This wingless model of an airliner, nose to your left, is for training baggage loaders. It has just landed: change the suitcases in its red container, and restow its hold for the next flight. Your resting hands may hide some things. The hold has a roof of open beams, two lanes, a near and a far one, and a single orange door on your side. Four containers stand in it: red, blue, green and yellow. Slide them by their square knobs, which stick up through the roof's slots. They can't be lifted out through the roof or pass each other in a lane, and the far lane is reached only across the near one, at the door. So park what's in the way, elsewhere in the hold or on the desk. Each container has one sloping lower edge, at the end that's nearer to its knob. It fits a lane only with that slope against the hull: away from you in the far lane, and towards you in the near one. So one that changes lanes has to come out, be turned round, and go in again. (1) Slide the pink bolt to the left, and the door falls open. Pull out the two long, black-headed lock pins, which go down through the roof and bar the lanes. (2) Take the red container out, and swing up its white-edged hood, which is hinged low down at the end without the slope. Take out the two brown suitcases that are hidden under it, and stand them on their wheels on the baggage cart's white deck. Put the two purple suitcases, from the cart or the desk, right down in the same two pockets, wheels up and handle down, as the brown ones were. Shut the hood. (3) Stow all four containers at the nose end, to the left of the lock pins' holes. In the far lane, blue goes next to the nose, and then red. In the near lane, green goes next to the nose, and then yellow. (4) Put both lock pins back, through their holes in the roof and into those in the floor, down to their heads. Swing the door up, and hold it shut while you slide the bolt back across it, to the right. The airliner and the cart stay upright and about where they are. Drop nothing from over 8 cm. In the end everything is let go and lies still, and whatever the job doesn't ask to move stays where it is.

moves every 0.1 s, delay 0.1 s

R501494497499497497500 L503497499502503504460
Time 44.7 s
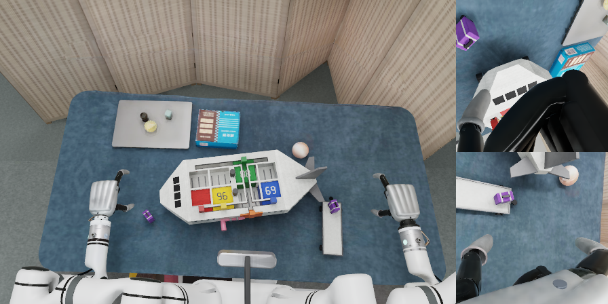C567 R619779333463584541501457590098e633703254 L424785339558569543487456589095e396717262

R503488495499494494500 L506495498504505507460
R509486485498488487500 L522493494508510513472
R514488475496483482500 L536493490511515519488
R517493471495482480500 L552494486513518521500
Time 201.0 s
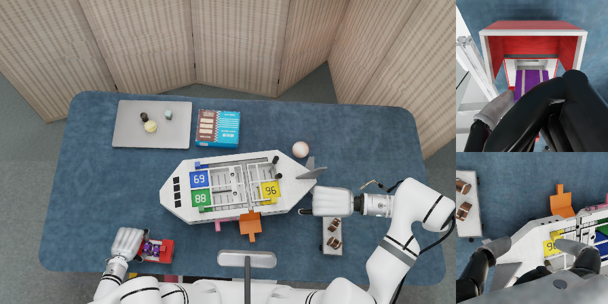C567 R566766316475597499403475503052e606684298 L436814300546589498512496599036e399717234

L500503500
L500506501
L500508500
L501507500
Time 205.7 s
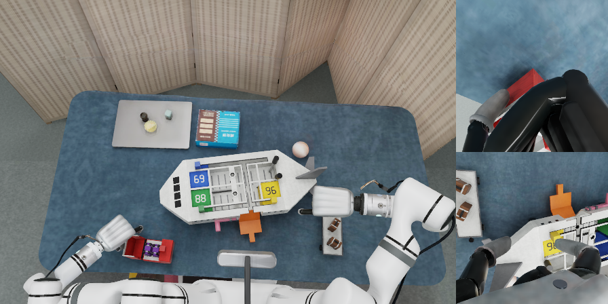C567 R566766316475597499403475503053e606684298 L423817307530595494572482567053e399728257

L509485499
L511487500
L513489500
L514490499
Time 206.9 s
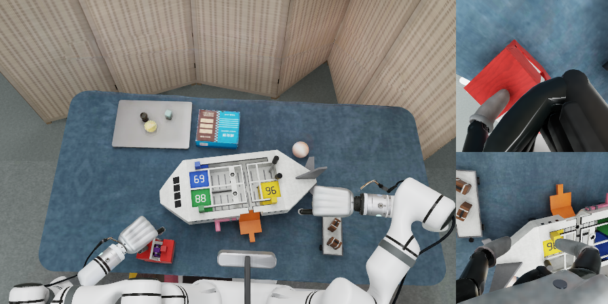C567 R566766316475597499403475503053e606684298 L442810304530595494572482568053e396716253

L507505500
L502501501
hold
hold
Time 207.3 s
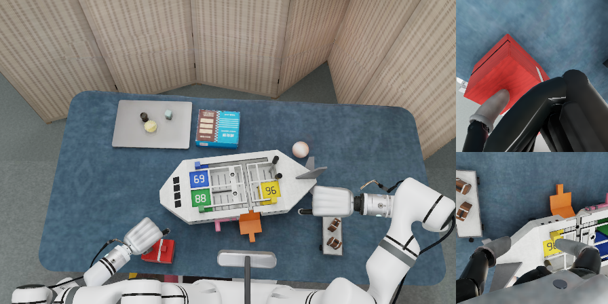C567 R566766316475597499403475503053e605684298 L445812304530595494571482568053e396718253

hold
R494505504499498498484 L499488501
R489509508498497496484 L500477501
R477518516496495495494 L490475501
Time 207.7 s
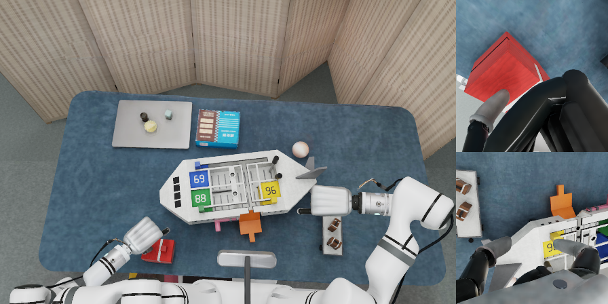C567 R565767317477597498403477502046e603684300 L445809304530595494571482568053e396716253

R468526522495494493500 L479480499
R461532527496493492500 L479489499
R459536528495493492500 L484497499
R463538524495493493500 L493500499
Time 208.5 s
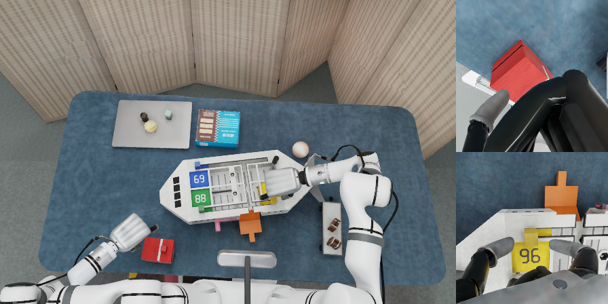C567 R543792334496598482401494489042e584702312 L437802305530595494571482568053e395709253

R498519499
R499510499
R499504499
hold
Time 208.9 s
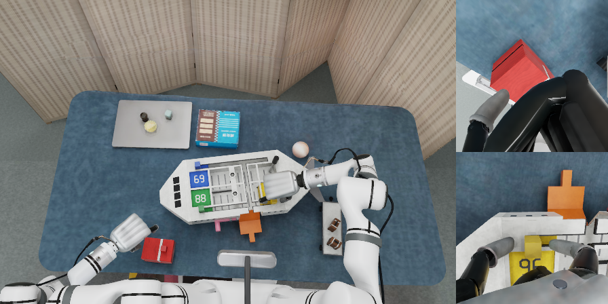C567 R543798334496598481401494489042e584708313 L437802305530595494571482568053e395709253

hold
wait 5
R500500500500500500460
R500500500500500500460
R500500500500500500487
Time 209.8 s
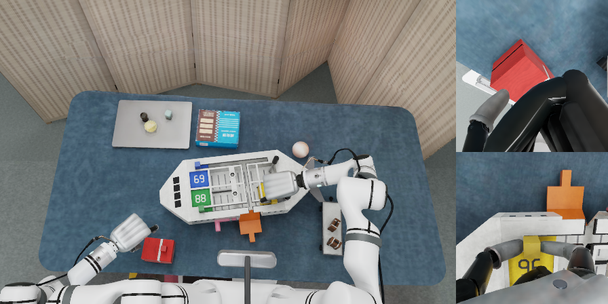C567 R543798334496598481401494489017e584708313 L437802305530595494571482568053e395709253

R500499500500500500487
R500499500500500500487
R492499499
R484498499500499501490
R476498498
R471499496
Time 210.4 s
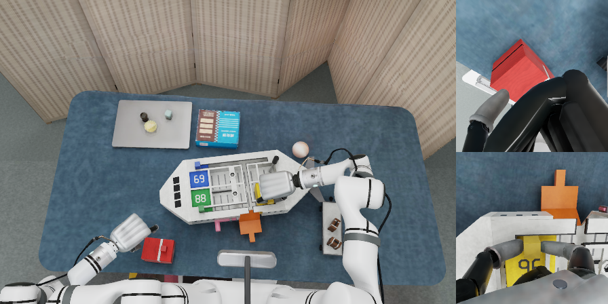C567 R538798334495598481401493489017e582707313 L437802305530595494571482568053e395709253

R469499495
R470499495
R476500496
R482500497
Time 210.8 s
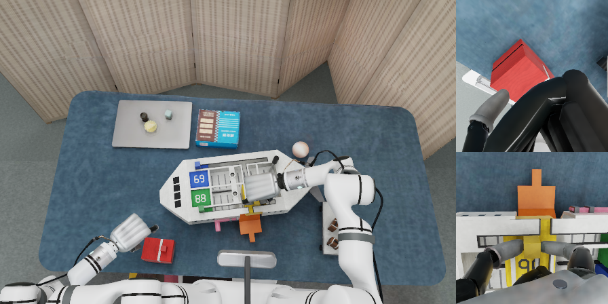C567 R527798333495598481401493489017e576704314 L437802305530595494571482568053e395709253

R491500499
R496499499
hold
hold
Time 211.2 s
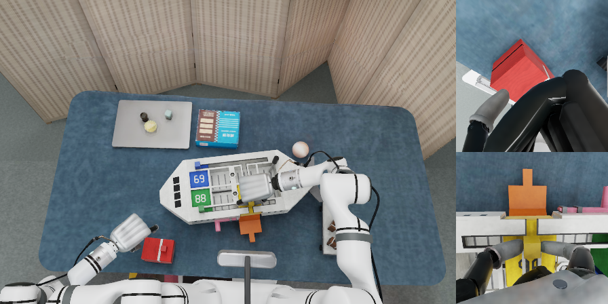C567 R524798332495598481401493489017e574704314 L437802305530595494571482568053e395709253

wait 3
R499499500501501500490
R496499499
R494499499
R493500499
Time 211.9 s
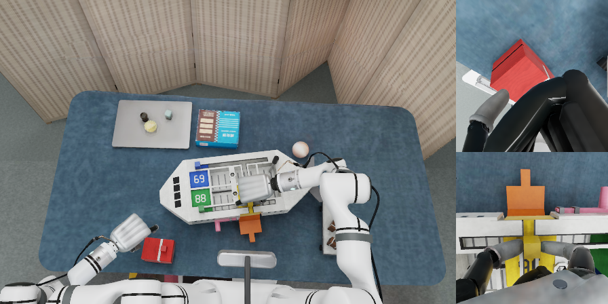C567 R522798332495598482401493489017e573703314 L437802305530595494571482568053e395709253

R492500499
R491500498
R493500498
R497500499
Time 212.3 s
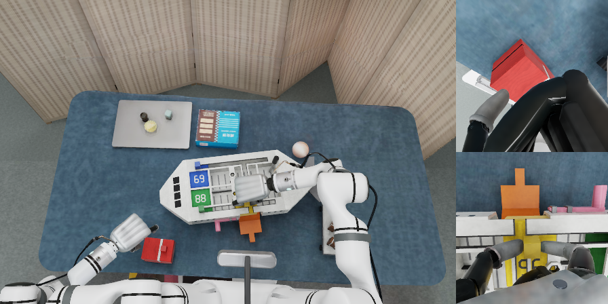C567 R520798332495598482401493489017e572702314 L437802305530595494571482568053e395709253

hold
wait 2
R491500498
R484500496
R477500495
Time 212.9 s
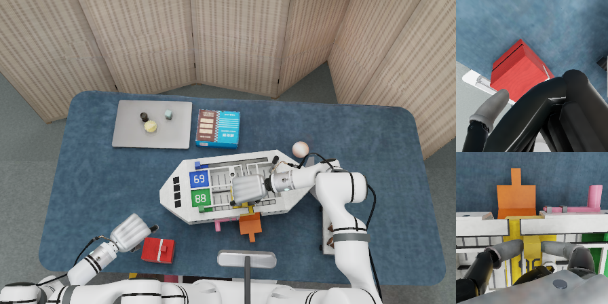C567 R517798331495598482401493489017e570702314 L437802305530595494571482568053e395709253

R474500495
R473500495
R473500495
R478501495
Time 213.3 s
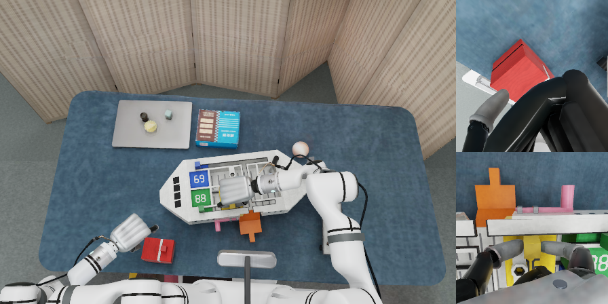C567 R507798330495598482401493489017e565701314 L437802305530595494571482568053e395709253

R484501496
R492501498499500500527
R498501499499500500527
R501501500500500500516
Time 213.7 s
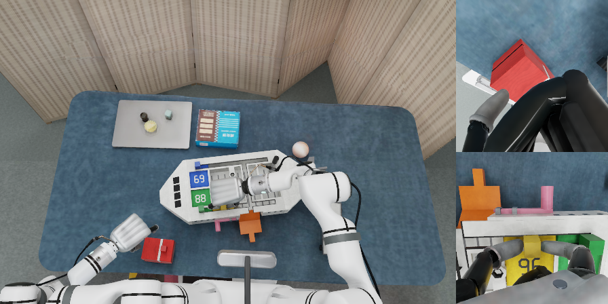C567 R501798329495598481401492489019e561701314 L437802305530595494571482568053e395709253

R501501499500500500505
hold
R501501499
R502501500
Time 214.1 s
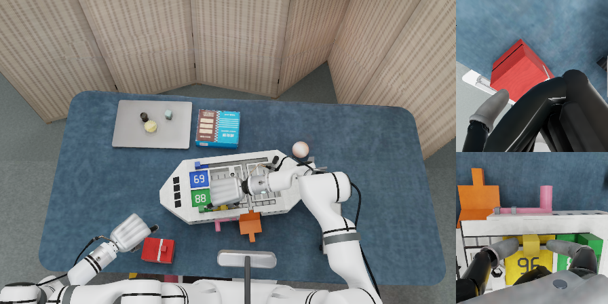C567 R501798329494598481401492489033e561701314 L437802305530595494571482568053e395709254

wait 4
R500483500 L500500500500505500484
R500465500 L500499500501510500484
R522465499 L502499500502518501493
R547476495 L505500498502525502500
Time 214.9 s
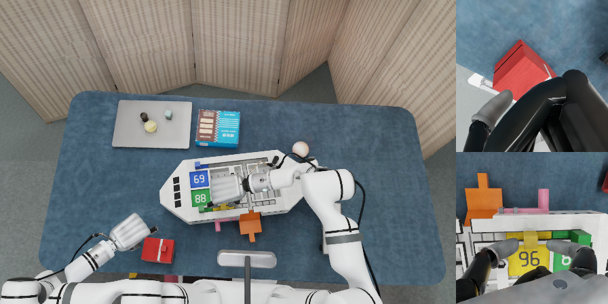C567 R502789328494598481401492489033e563694313 L437802304529595491578482560042e395709257

R561489492 L507500499503530502500
R561493492 L508500498503532502500
R563498491 L510499498503533502500
R563499491 L510499497503533502500
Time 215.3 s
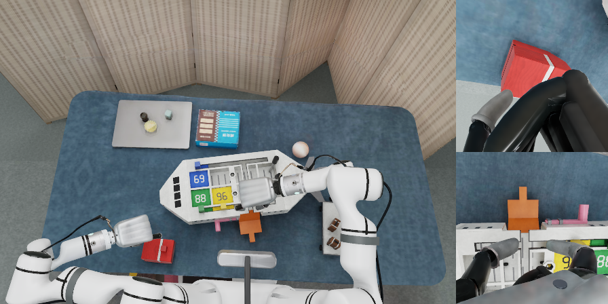C567 R526785324494598482401492489033e575688312 L439802304520597484596483522042e398713271

R562500491 L510499497503533501500
R562501491 L510500496502533501500
R559502491 L511500497502533502500
R555502492e535510490 L511500497503533502500e531508544
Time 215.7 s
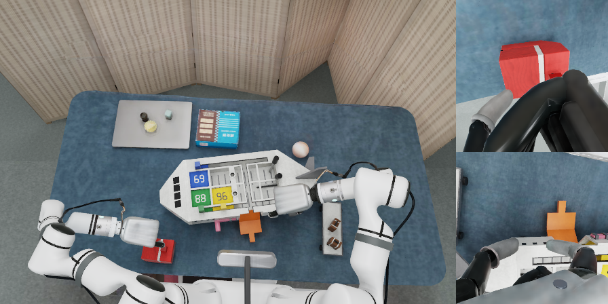C567 R551785319494598481401492489033e589691309 L443801302509598481596486474042e406719287

R540501495e527508491 L510500496503533502500e534507542
R526500497 L510500496501532502500
R511499499 L509500496502532502500
R504500500 L509500496502533502500
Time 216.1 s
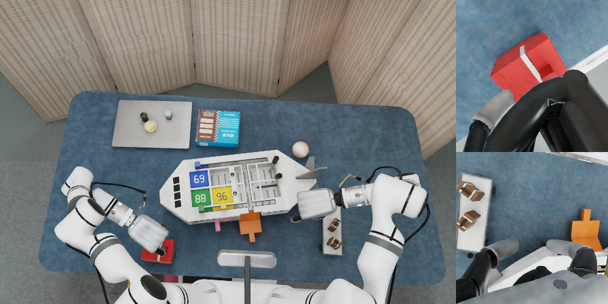C567 R566786316494598481401492489033e599694306 L446801301498599484574491433042e420721303

L508501496502533503500e542495530
L509502497502533502500e545491528
L507502497502532503500
L507503496502532503500
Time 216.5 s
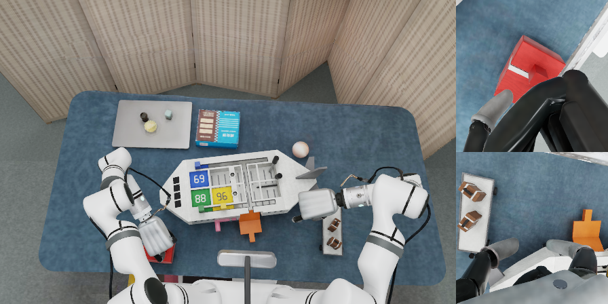C567 R566786316494598481401492489033e599695306 L450802299489599491534495406042e437719313

L505504498503530503500
L504505499503528502500
L502508499502519502500
L501511500501510502500
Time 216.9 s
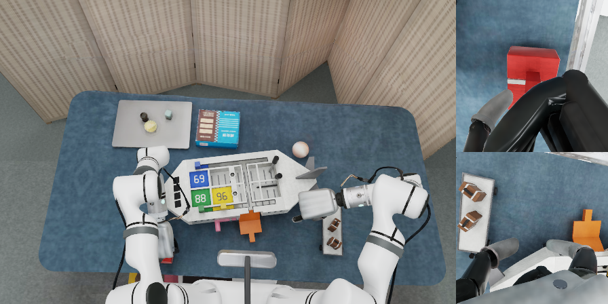C567 R566786316494598481401492489033e599695306 L452803298484599500495499400042e453714318

L500508499500504500500
L500503500
Le505502500
Le505502500
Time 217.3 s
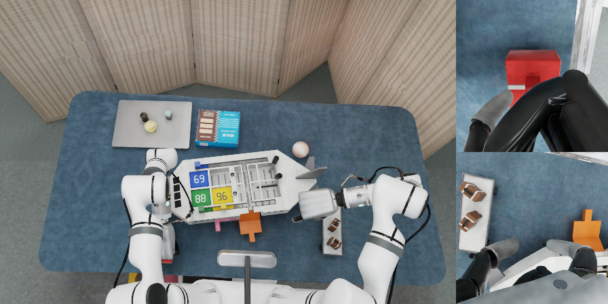C567 R566786316494598481401492489033e599695306 L452805298484599502489500401042e457716318

hold
hold
hold
hold
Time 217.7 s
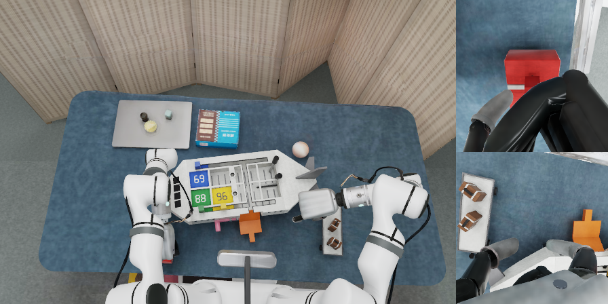C567 R566786316494598481401492489033e599695306 L452806298484599501488500401042e458716318

L499506500
L499511500
L499514498
L499514498499499501500
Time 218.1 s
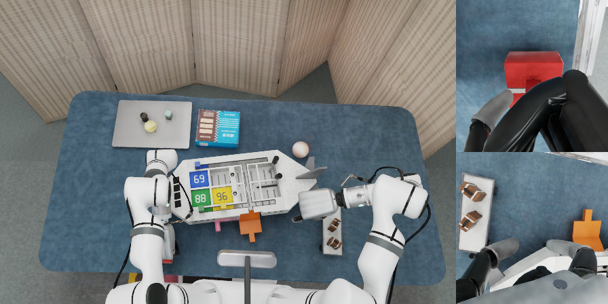C567 R566786316494598481401492489033e599695306 L452809299484599502488500401042e458719317

L499508498499499501460e505513497
L500502498500500500460e506503499
L500499500500500500487
L500499501500500500487
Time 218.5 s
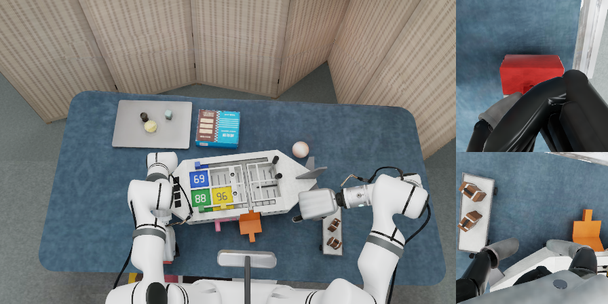C567 R566786316494598481401492489033e599695306 L452811298483599501489499401017e458723316

L500500500500500500487
hold
hold
hold
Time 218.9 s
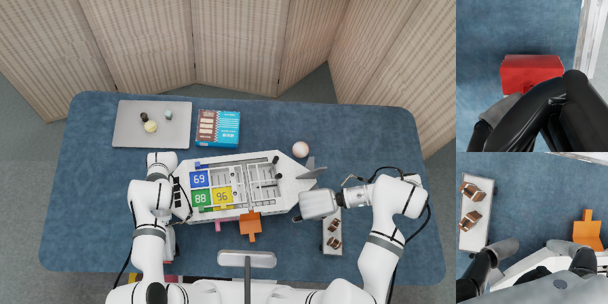C567 R566786316494598481401492489033e599695306 L452811298483599501489499401017e458722316

hold
L500490500
L500481500500498500490
L505464504501491500490
L511452505501486500490
L524448508501479500490e503451501
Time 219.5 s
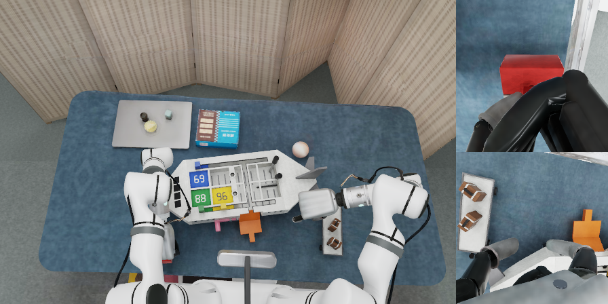C567 R566786316494598481401492489033e599695306 L453801298483598499497499400017e458712318

L535449508500473499490e502453497
L545457511500469500490
L551465512501468499490
L556475514502468498490
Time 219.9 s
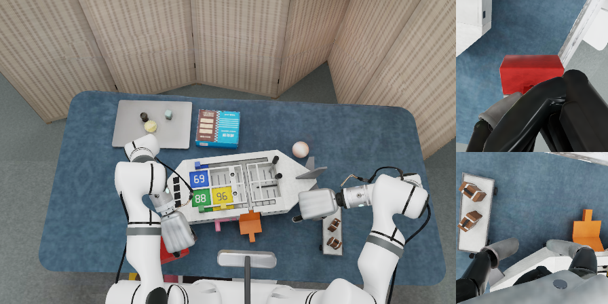C567 R566786316494598481401492489033e599695306 L468781300484598491537498407017e458693317

L558481514501467499490
L559490515501466499490
L559495515501467499490
L557503515501467500490
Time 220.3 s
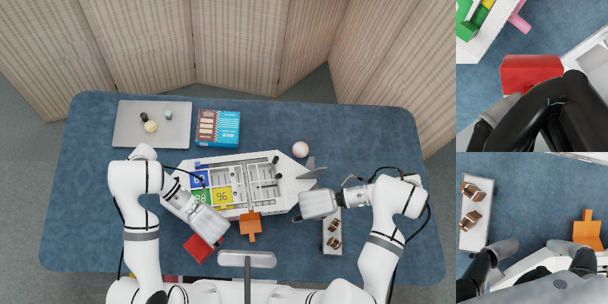C567 R566786316494598481401492489034e599695306 L492775304491598486576498435017e459680313

L557509516500466500490
L552519517499466500490e502503502
L550527516499466500490e503518509
L536537513498470500490
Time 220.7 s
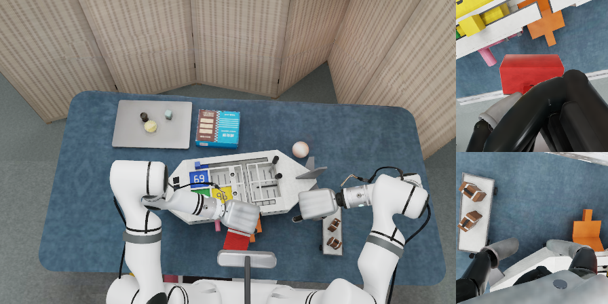C567 R566786316494598481401492489034e599695306 L516781310499599485598498479017e462679312

L525544510496474500490
L511533510496483500490
L504517509497492499490
L501505508500497499490
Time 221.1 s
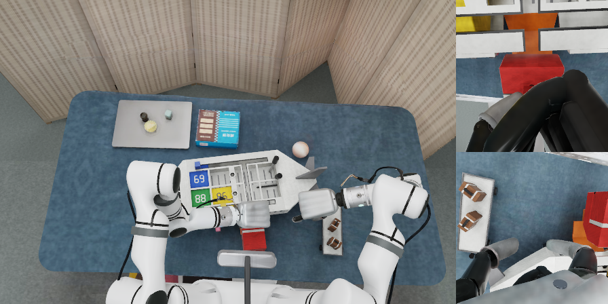C567 R566786316494598481401492489034e599695306 L524794314503598483600498508017e466692317

hold
hold
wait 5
L500501499500499501490
L500501498
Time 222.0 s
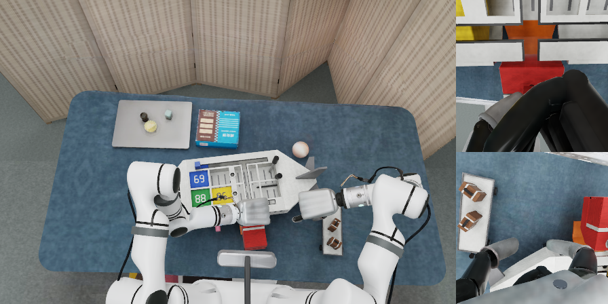C567 R566786316494598481401492489034e599695306 L524796316504598483599498511017e466694317

L500500501
L499500506
L498500508
L497500509
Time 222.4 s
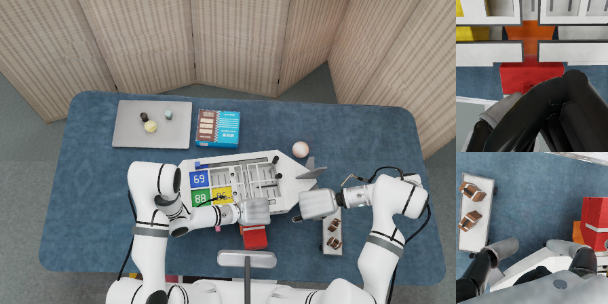C567 R566786316494598481401492489034e599695306 L525796317504598483599498511017e466693317

L497501507
L497500507
L497499508
L497499509
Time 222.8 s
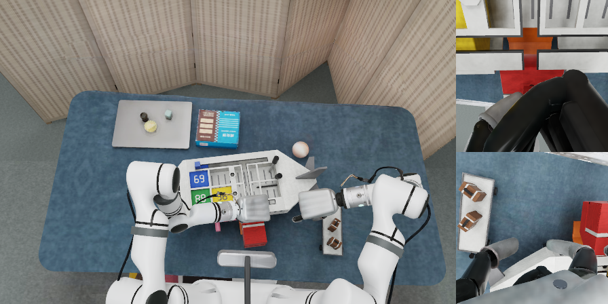C567 R566786316494598481401492489034e599695306 L524796319504598482599498511017e465693317

L497499508
L497499509
L498499509
L498499511
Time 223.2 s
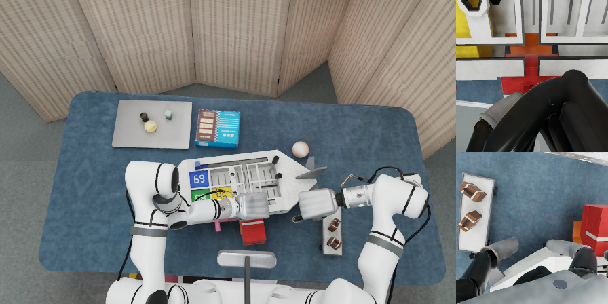C567 R566786316494598481401492489034e599695306 L524796321503598482599499511017e465692317

L498499510
L498499510
L498499510
L497499511
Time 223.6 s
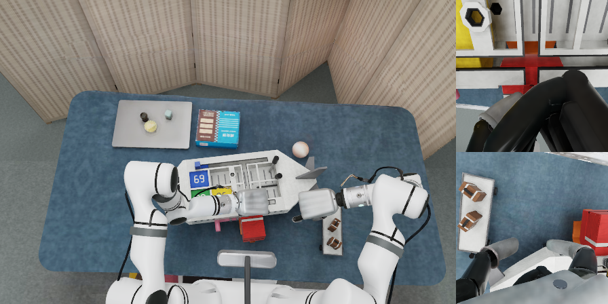C567 R566786316494598481401492489034e599695306 L524796324503598482599499511017e465692317

L498499511
L498499511
L498499510
L497498510
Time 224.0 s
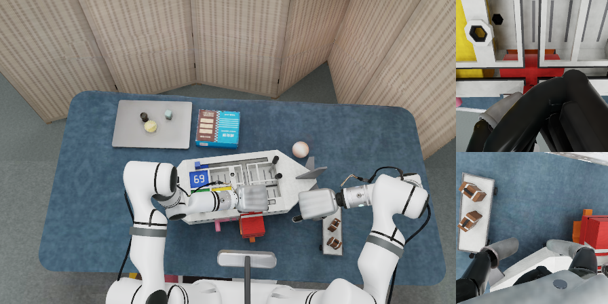C567 R566786316494598481401492489034e599695306 L523796327503598482599499511017e464692317

L498498507
L500500500500500500490
L500500500
hold
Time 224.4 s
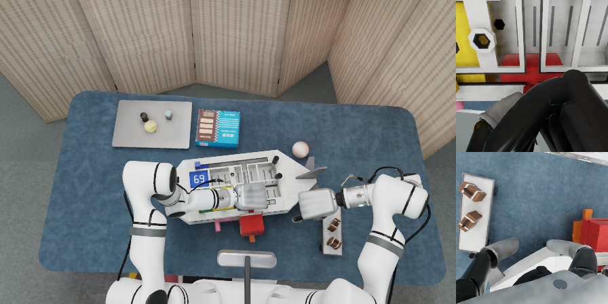C567 R566786316494598481401492489034e599695306 L523796328503598482599499511017e464692317

hold
hold
L500500500501499500490
L500500499502499501490
L500500502
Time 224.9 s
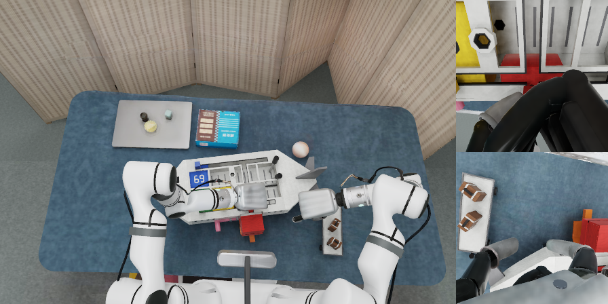C567 R566786316494598481401492489034e599695306 L523796328503599483599499511017e464692317

L500500506
L499500506
L498500505
L498500507
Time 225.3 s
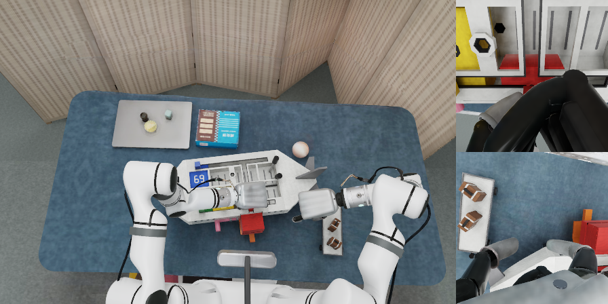C567 R566786316494598481401492489034e599695306 L523796329503599483599499512017e464692317

L498500509
L498500509
L498500508
L497500508
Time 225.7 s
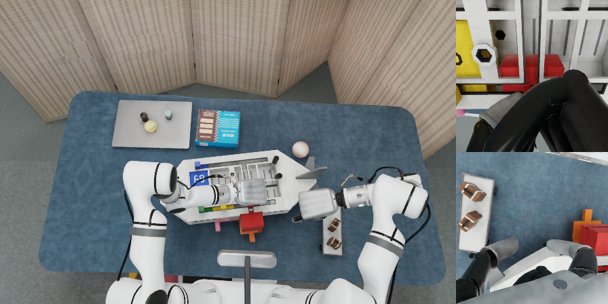C567 R566786316494598481401492489034e599695306 L523796332503599483599499511017e464692317

L498500508
L498500509
L498500508
L498500509
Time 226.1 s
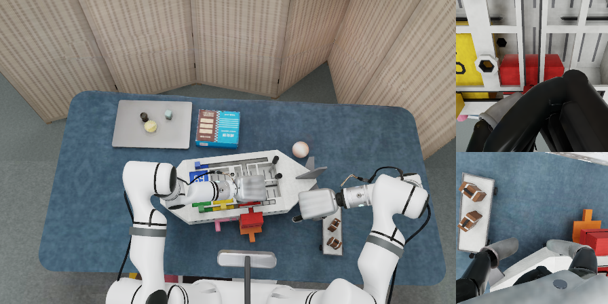C567 R566786316494598481401492489034e599695306 L522796335503599483599499511017e464692317

L498500507
L498500507
L498500507
L498500509
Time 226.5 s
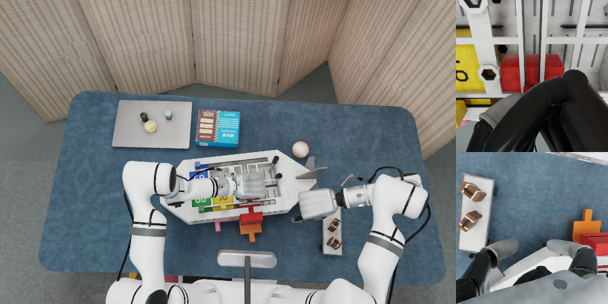C567 R566786316494598481401492489034e599695306 L522796337503599483599499511017e464692317

L498500509
L498500509
L498500508
L498500508
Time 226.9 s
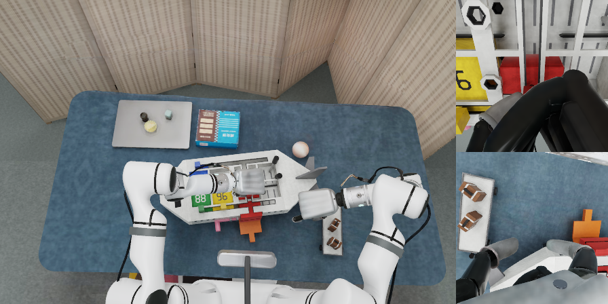C567 R566786316494598481401492489034e599695306 L522796340503599483599499511017e464693317

L498500509
L498500509
L498500508
L500500500
